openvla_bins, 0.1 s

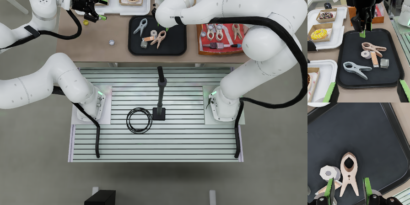R 52 -422 1126, 1 22 98, 83 55 -13, 48. L -232 -457 1019, 90 11 42, -2 98 -22, 88. Camera 1108, -1 -22 -98

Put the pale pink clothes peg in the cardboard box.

128 130 135 128 128 128 139 128 128 128 128 128 128 255
